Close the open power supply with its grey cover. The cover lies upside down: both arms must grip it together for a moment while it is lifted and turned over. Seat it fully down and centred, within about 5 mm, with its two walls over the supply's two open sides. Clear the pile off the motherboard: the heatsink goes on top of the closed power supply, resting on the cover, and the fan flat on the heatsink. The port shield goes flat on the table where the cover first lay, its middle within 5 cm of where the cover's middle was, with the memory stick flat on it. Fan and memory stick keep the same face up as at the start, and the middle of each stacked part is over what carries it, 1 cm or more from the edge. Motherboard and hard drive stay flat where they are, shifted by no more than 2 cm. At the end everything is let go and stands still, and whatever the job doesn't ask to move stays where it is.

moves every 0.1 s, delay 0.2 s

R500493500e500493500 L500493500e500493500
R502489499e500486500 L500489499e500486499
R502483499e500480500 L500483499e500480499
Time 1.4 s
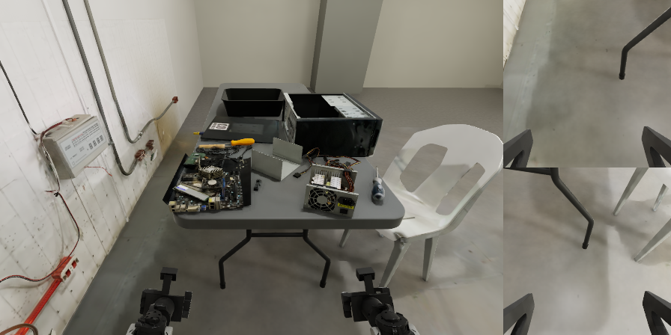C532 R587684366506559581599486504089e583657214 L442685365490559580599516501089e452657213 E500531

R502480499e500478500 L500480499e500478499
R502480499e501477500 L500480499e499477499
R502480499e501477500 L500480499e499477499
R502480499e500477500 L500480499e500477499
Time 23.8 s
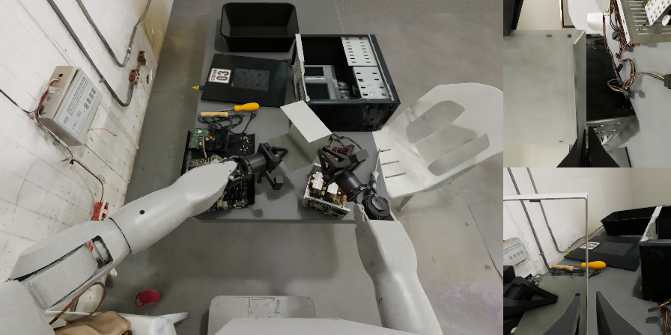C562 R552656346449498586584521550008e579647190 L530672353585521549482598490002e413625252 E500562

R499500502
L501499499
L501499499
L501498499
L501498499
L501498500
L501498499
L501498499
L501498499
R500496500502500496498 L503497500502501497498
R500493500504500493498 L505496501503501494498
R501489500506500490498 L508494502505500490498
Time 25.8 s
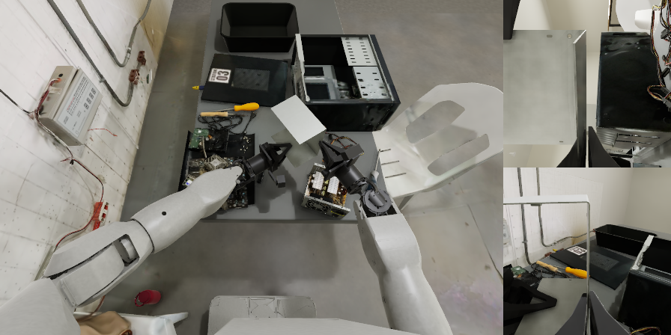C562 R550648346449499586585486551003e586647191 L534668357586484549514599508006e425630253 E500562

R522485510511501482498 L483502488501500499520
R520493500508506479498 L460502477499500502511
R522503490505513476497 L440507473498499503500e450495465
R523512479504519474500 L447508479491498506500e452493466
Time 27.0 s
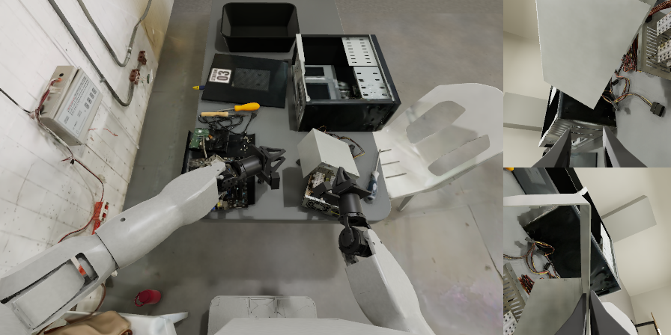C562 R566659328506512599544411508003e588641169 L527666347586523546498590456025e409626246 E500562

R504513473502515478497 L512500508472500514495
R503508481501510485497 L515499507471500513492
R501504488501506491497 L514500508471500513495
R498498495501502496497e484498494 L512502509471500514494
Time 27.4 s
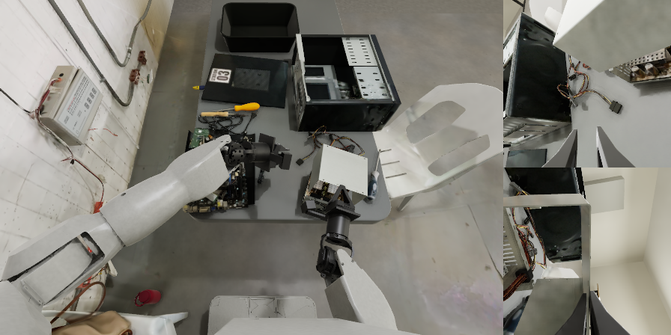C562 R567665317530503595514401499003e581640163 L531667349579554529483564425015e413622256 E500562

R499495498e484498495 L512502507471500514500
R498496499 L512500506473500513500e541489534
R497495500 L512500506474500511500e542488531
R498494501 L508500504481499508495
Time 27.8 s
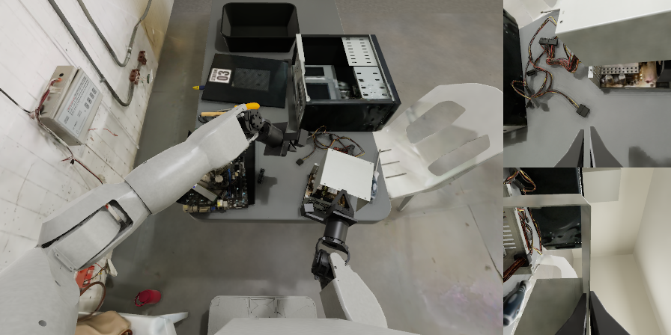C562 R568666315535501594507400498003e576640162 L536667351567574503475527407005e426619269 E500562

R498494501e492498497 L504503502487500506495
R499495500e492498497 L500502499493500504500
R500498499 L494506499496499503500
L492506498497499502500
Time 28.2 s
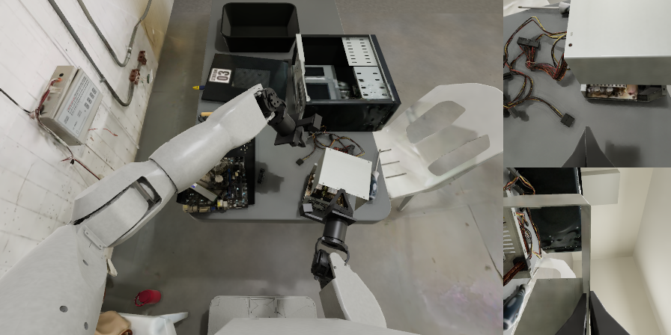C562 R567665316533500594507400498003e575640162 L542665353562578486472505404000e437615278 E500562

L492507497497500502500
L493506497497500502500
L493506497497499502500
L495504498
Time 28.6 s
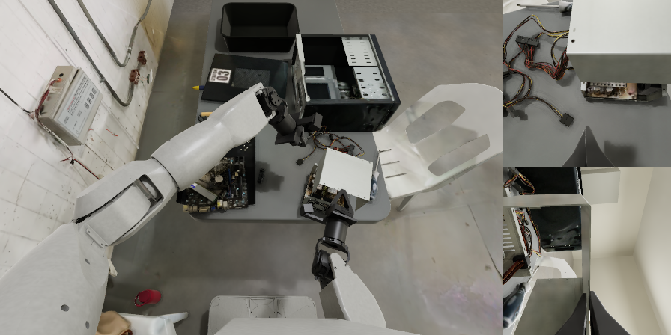C562 R567665315534501594508400498003e574640161 L542665353561578486473504404000e438615279 E500562

L497502498
L498501499
hold
hold
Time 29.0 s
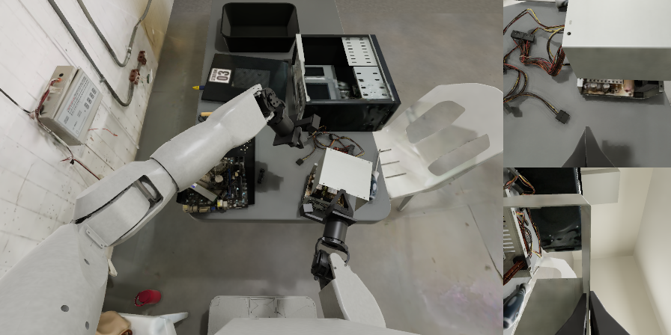C562 R567665315534501594508400498003e573640161 L541667352560578485473502404000e438615278 E500562

R499501500502501500497 L501501499
R497503499503501499497 L502503499
R497504499 L503503499
R498505499502501500497 L504503498
R498504500504501499497e487500502 L505503498
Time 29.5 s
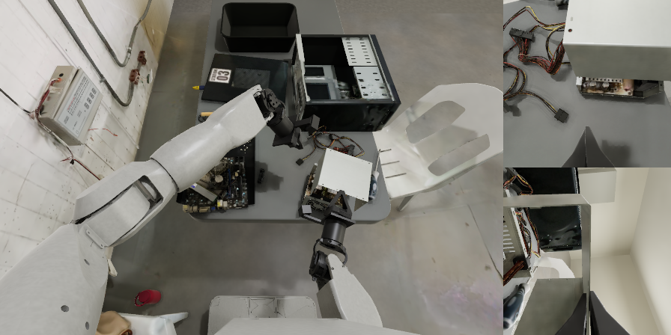C562 R567666315534498594507400496003e572640161 L540668352560579484473501404000e438615278 E500562

R497505501 L505502499
R498505502 L506503499
R498502503 L507503498
R499501503 L506501499
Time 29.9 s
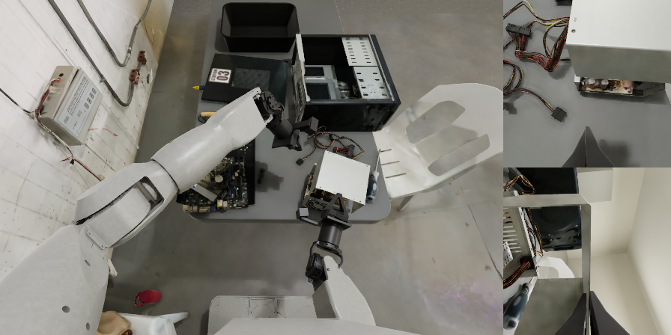C562 R565669314535496594506400493003e568640161 L540670352560579484474500403000e438616278 E500562

R498501503 L506502498
R496501503500501499497 L506503499
R496501503 L506502499
R497502503500500498497 L507502498
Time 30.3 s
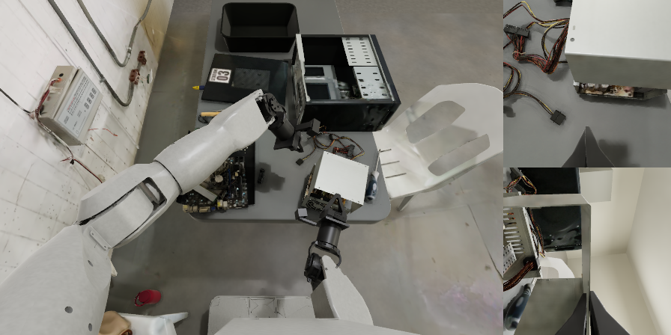C562 R565670314535495594505400493003e568640162 L542671352560579484474500403000e440616278 E500562

R498505502500500497497 L507502498
R500504502500501497497 L506501499
R500503503499501497497 L507502498
R499503503 L507502498
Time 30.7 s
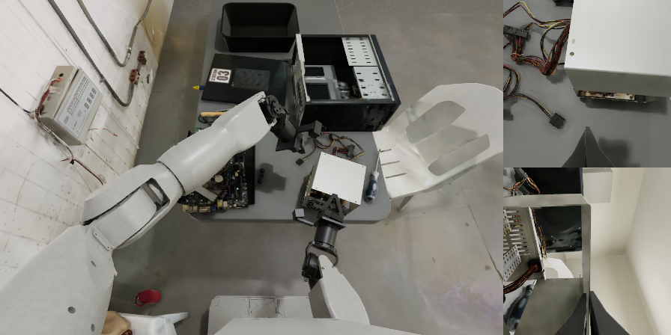C562 R564673315535495594503400494003e567641163 L543672351560579484474500403000e441617277 E500562

R500503502 L507501498
R501504501500500498497 L507501498
R500504502 L507502499
R500504502 L507502499
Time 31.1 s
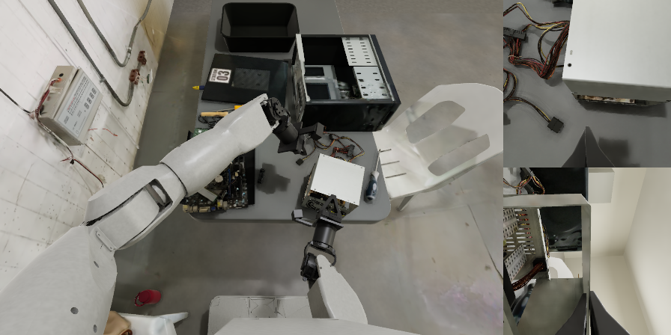C562 R563675315535495594500400495003e567641164 L545674350560579484474500403000e442617277 E500562

R500503502 L507501498
R501503502500501499497 L507501498
R501504502 L507501498
R500504502 L507501498
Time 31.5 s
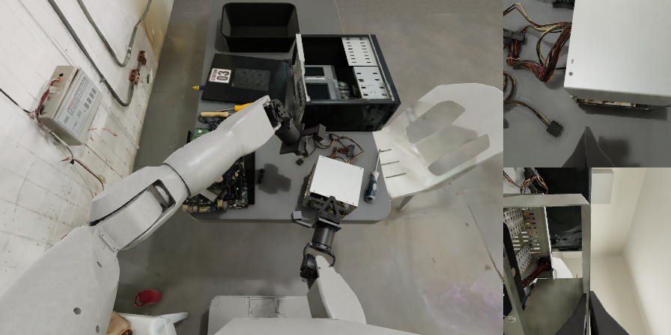C562 R563677315535495594499400495003e567642165 L546675350560579484474500403000e443618277 E500562

R501504502500500500497 L508501498
R501503502 L507501499
R501504502 L507501498
R501504502499500501497 L508501498
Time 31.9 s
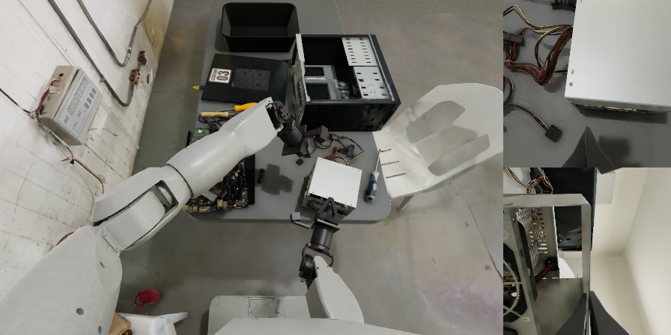C562 R563680315535496594499400496003e566642166 L548676349560579484474500403000e445618277 E500562

R501504502 L507501498
R501503502 L507501498
R501504502 L508501498
R501504502 L507501498
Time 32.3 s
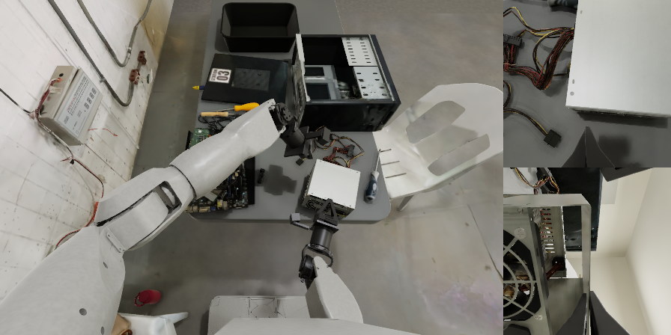C562 R563682315534498594499400498003e566642166 L550677348560579484474500403000e446619277 E500562

R502504503 L508501498
R502504503500501500497 L508501498
R502503503 L507501499
R501503502 L507501498
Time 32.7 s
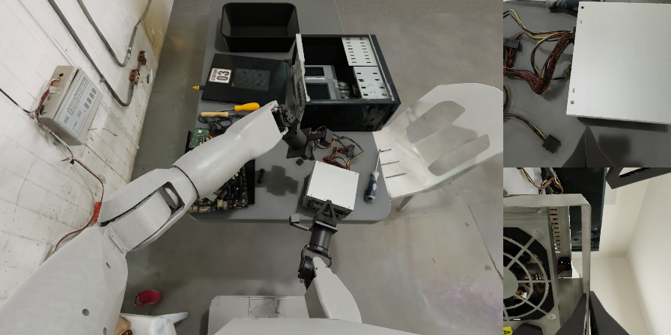C562 R563685315534498594499400498003e565642167 L552678348560579484474500403000e447619277 E500562

R502504502500501501497 L507501498
R502505502 L507501498
R502504502499500500497e505501504 L507501498
R501504502e506501505 L508501498
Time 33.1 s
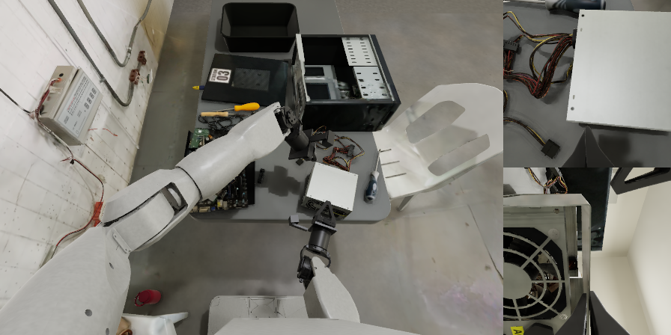C562 R563688315535499594500400499003e565643168 L554679347560579484474500403000e449619277 E500562

R501502502 L506500498
R503502502 L504499499
R503500501 L503499500
R502500501 L502498500
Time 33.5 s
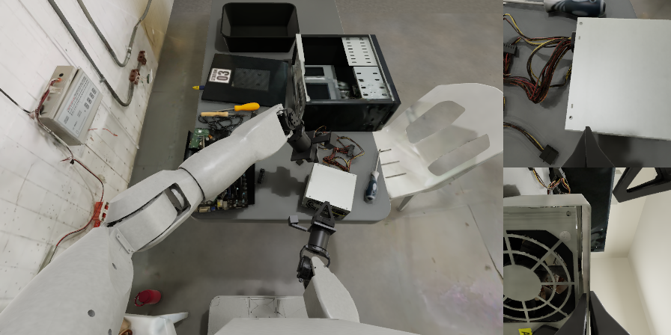C562 R562689315534499594500400499003e565643169 L555680347560579484474500403000e450620276 E500562

R502500501 L502498500
R503500501 L503498500
R502500501 L502498500
L502498500
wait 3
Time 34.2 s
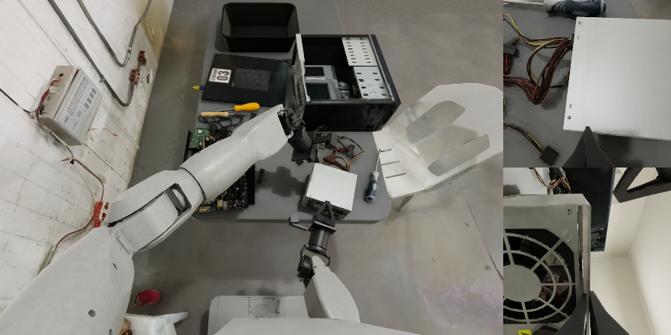C562 R563689316535499594500400499003e566643169 L556680347560579484474501403000e451620276 E500562

hold
R500498500 L507502498
R500497501499500501497 L515506496
R500496501 L527512492
R499495501 L535516489
R499496500 L528515490
R499496499 L517513493
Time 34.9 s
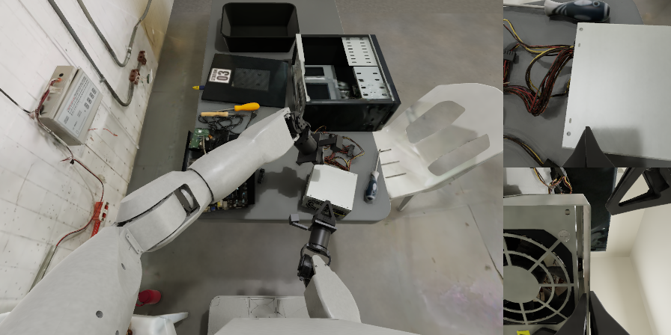C562 R563689316535501594501400500003e566643169 L562683346560579485474501403000e456620276 E500562

R499497499 L505509498
R499497499 L498508502
R499497499 L495507503
R499497499 L498505501
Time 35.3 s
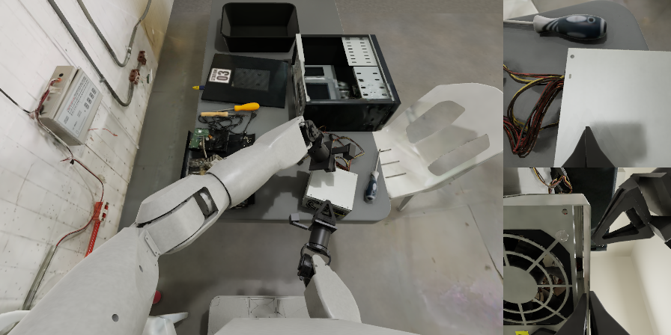C562 R563689316535501594501400501003e566643169 L570687342560578484473501404000e463621275 E500562

R499496499501500500514 L498504500
R499495500501500500506 L498503500
R499495500500500500505 L498503501
R499498500 L498503500
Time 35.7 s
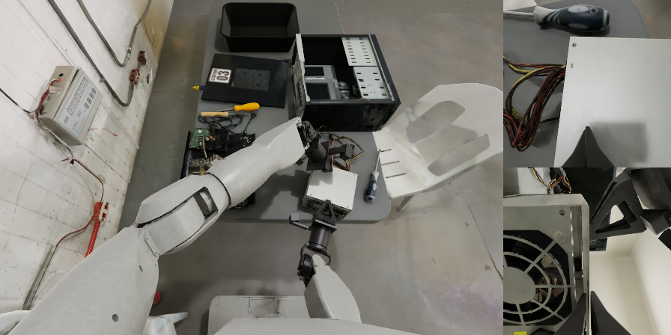C562 R563688316535500594501400500007e566643169 L569689343560578484473501404000e463621275 E500562

R497499493499498500500 L497503500
R496500487500496500500 L497503500
R495502482500495500500 L497503500
R495504480499494500500 L497503500
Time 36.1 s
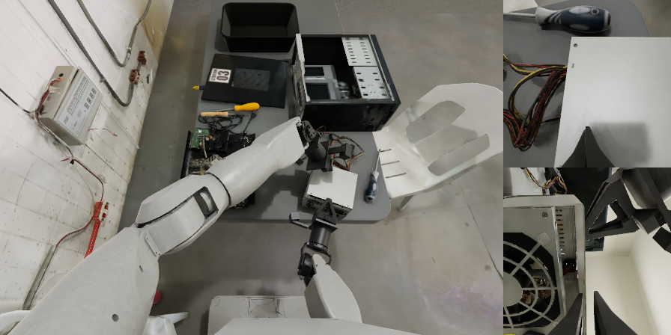C562 R563686316534499594501400499009e567643168 L569689344561578484473502404000e463621275 E500562

R496505487498496500500
R499505494
R501504498
R500503500
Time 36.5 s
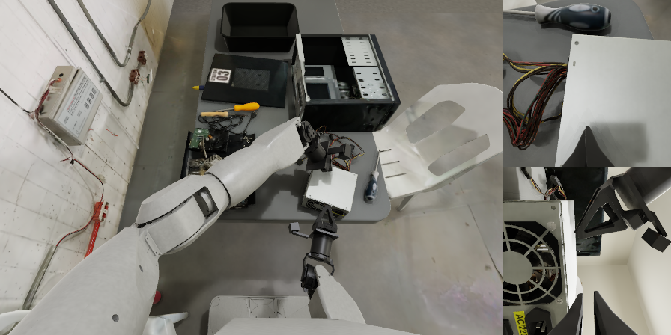C562 R561686310529498596500400498009e570641163 L569689344560578485473501404000e463621275 E500562

R500503500
R500503500
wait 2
R503501495499497500512 L499493499
R506500490499493500512 L499485500
R510500484500490500525 L494472501501502501514
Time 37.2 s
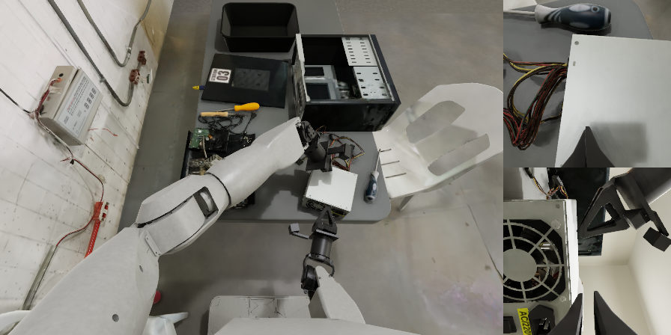C562 R561686310528499596501400499011e571640162 L569689344560578485474501404000e463621275 E500562

R513502478499489499519 L489460504501503500506
R513503479499489499523 L466468512501505501510
R512502481499490499513 L448477520501507502505
R508500489500495500508 L434488522500508503516
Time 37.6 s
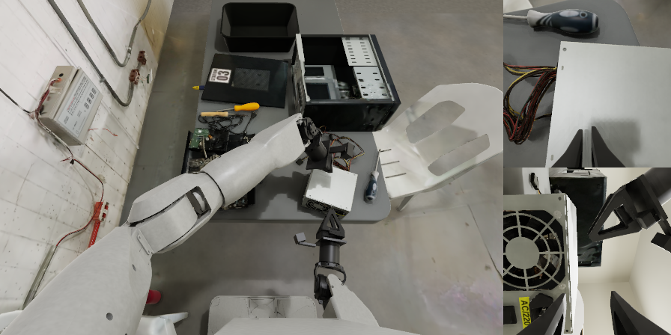C562 R563686305514499599501400499039e580638158 L566683341557580481470499405007e458620276 E500562

R504499496 L429493522500508504512
R500499499 L429495520500509504517
R498499499 L430494520500509503512
R498500499 L431493521500509503517
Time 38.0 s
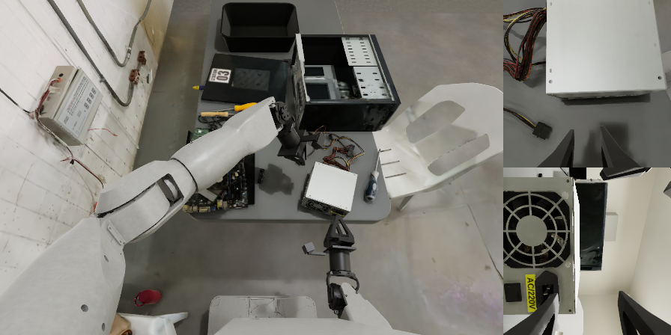C562 R567687301508499600500400499048e587635155 L541680348550582474459496409023e445615280 E500562

R498499499 L431493522500509504512
L431493521500509504517
L432492521500509503512
L432492520500509503518
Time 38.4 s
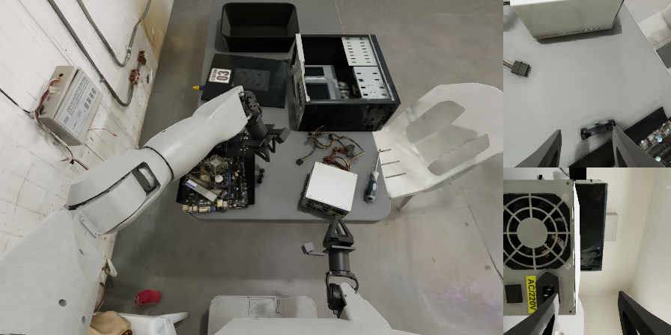C562 R566687301508499600500400499048e587635155 L514681354541585466448492415044e436610283 E500562

L432493520500509504512
L433493520501509504517
L433493520501509503512
L442495517500508503515
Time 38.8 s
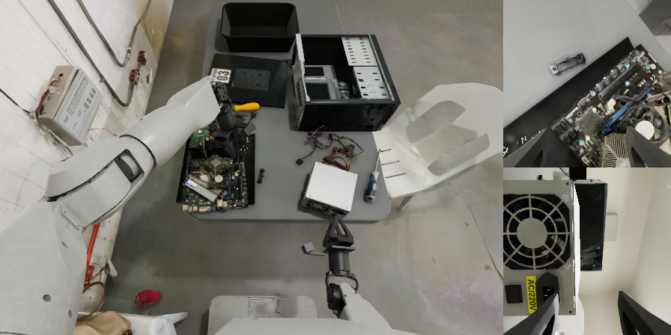C562 R566687301508499600500400499048e587635155 L487682360531586460437487423065e431604285 E500562

L451498514500507503510
L474504506500505501506
L491508500e500493504
L505510496e499496502
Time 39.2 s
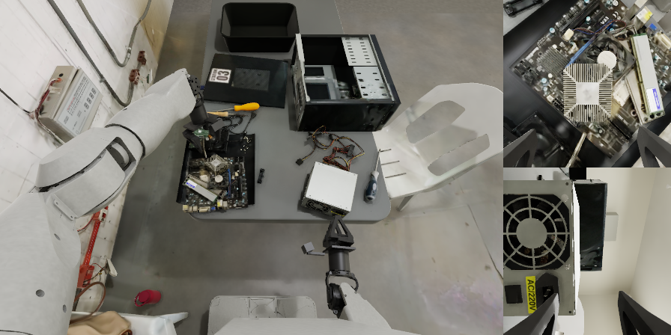C562 R566687301508499600500400499048e587635155 L462683365522588457431483429082e430600288 E500562

L509508497
L507500502
L505497502
L505494503
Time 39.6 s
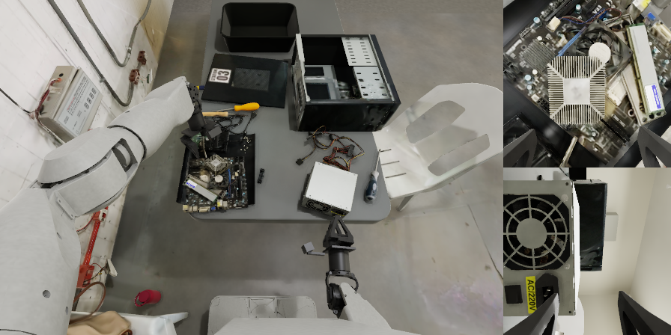C562 R566687301508499600500400499048e587635155 L461689363521587456430482431083e430600288 E500562

L505494503
L505494503
L505495503
L504496502
L504496501
L503496501
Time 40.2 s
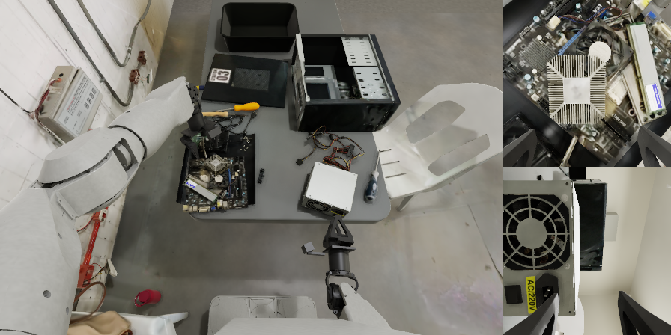C562 R566687301508499600500400499048e587635155 L461689363521588456430482431083e430600288 E500562

L501497501
hold
hold
hold
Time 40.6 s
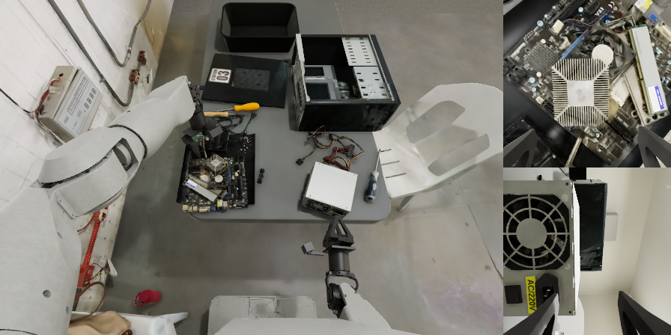C562 R566687301508499600500400499048e587635155 L462688363521588457429483431083e430600288 E500562

hold
L503506497500500501500
L507512494500500502500
L510522489500500503500
L515530484499500503500
L512530482
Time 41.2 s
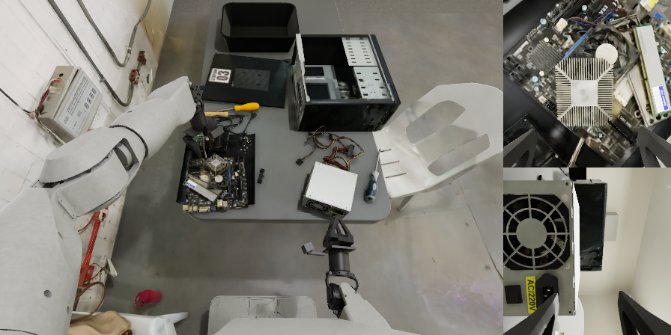C562 R566687301508499600500400499048e587635155 L463690363521588458430484430083e431601288 E500562

L508524485
L503515491
L500510494
L500505497500500500460e499497501
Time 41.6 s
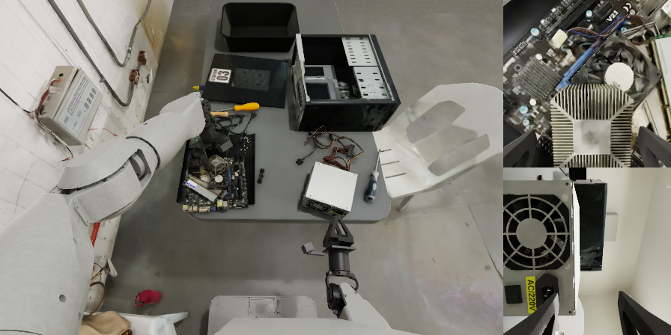C562 R566687301508499600500400499048e587635155 L469701357519588457430481431083e435605286 E500562

L499504498500500501460e498496502
L499500499500500501460
L498498501500500500460
L498499500500500500460
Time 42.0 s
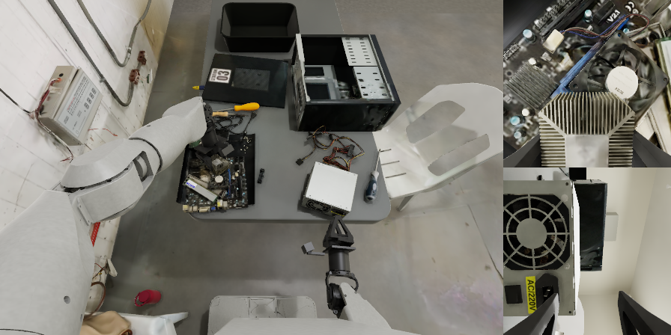C562 R566687301508499600500400499048e587635155 L469703356519588457430481431062e435605286 E500562

L499499500500500500460
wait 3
L500490500
L500482500
L505466499501499500490
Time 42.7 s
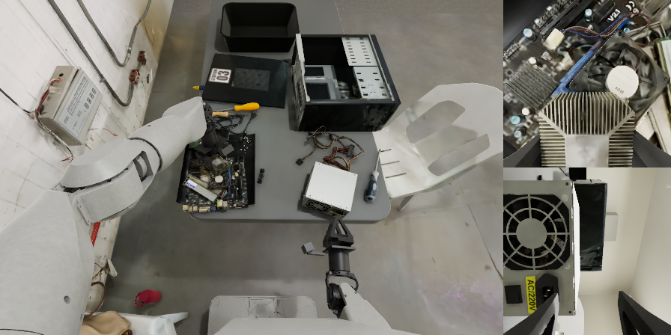C562 R566687301508499600500400499048e587635155 L469703356519588457430481431062e434604286 E500562

L510453500501497500490
L532457495503495500490
L549469491505492500490
L564482483505491500490
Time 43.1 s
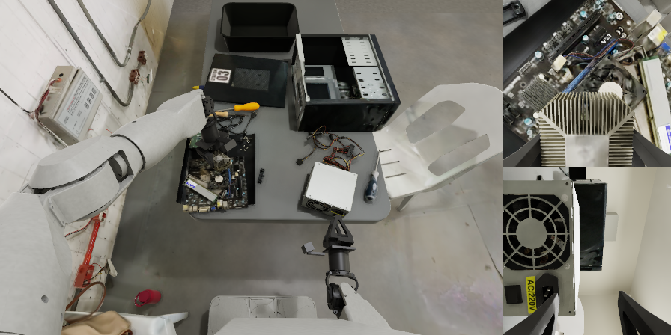C562 R566687301508499600500400499048e587635155 L473692354519589458433481429062e425601285 E500562

L573489478504491500490
L576492476504491501490
L576491477505491501490
L576489478505491500490
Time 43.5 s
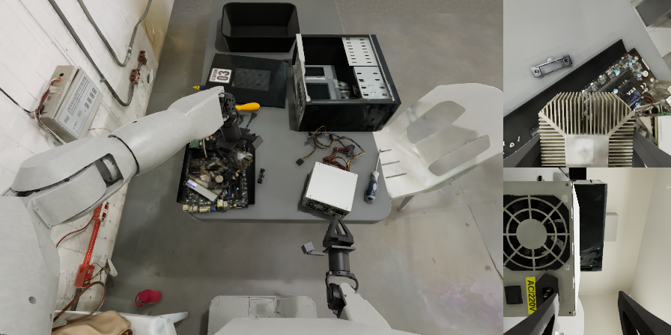C562 R566687301508499600500400499048e587635155 L495684350523592468445485418062e422601284 E500562

L577488479505491500490
L577488479505491500490
L578488478505491500490
L578487477505491500490
